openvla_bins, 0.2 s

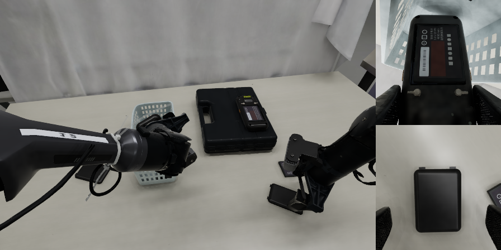R 254 147 515, -23 62 75, 43 -62 65, 90. L -90 14 567, -28 -14 95, -84 52 -16, 69. Camera 516, 0 -73 -69

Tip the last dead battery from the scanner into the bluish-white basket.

128 128 128 128 128 128 232 129 132 127 138 129 139 145
